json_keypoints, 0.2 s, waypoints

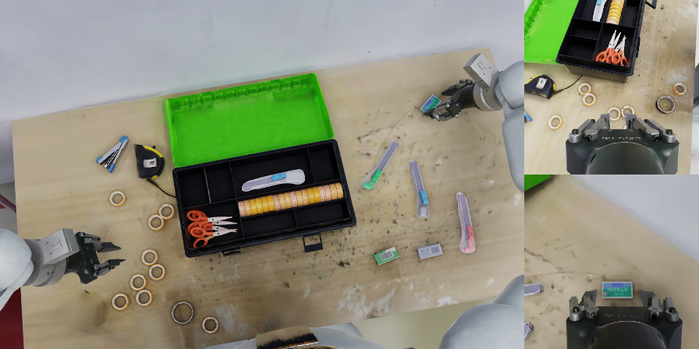R 548 -481 29, 32 24 -92, 60 -80 0, 66. L 307 273 177, 10 -44 -89, -98 -20 0, 24. Camera 95 28 1340, 26 -5 -96, -19 -98 0
{"right": {"points": [510.2, -510.0, 138.6, 522.5, -446.1, 28.9, 574.3, -515.0, 28.5]}, "left": {"points": [295.7, 326.0, 284.2, 285.8, 268.2, 177.2, 328.5, 277.0, 177.4]}}

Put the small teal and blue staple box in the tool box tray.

{"right": {"points": [511.3, -509.8, 132.9, 523.4, -445.6, 23.2, 575.7, -515.4, 22.8]}, "left": {"points": [295.7, 326.0, 284.1, 286.3, 268.3, 177.3, 327.9, 276.9, 177.4]}}
